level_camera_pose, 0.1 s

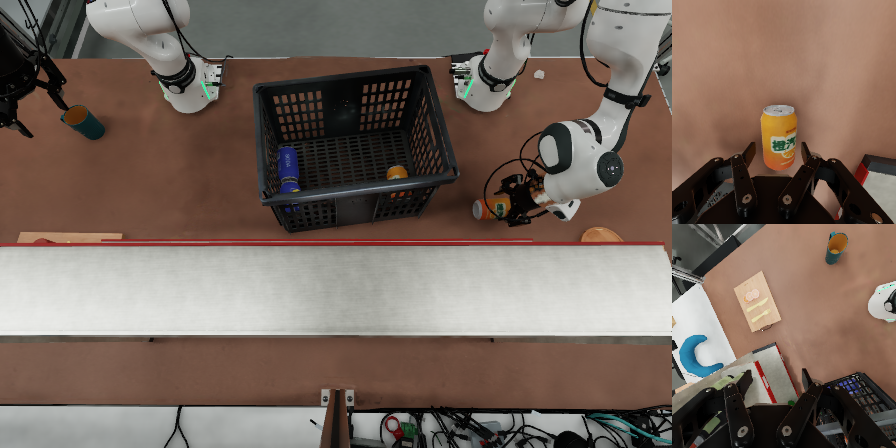R -556 535 391, -6 97 -24, 38 24 89, 81. L 483 953 380, -19 97 15, 7 16 -98, 77. Camera 1019, -1 95 32, 100 1 0
R361634348494597476538524589081 L621738345481597515507516402077

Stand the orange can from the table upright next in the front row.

R361634348494597476538524589080 L621742346482597515505516401077
